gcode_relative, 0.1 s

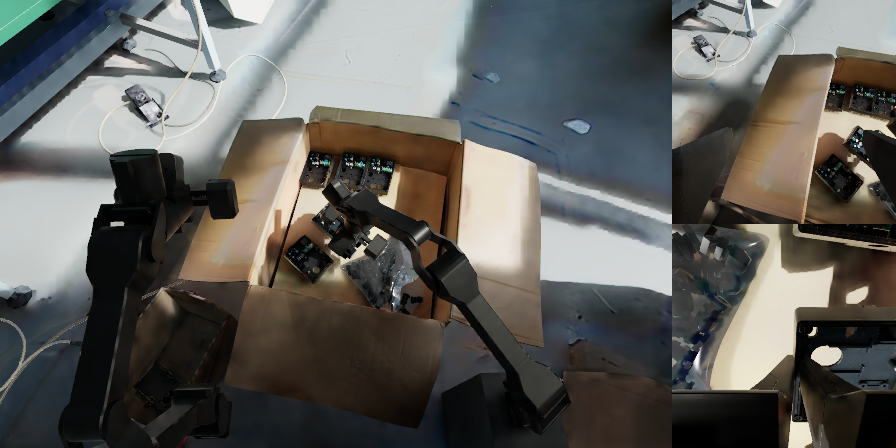R 455 8 69, 19 4 -98, 64 76 15, 2. L 355 304 481, 79 -1 -62, 1 -100 2, 86. Camera -48 50 1061, 48 0 -88, -3 -100 -2

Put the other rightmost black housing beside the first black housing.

T1 G91 G1 X-2.7 Y0.5 Z-10.4 A0.0 B0.0 C0.0 S0.0
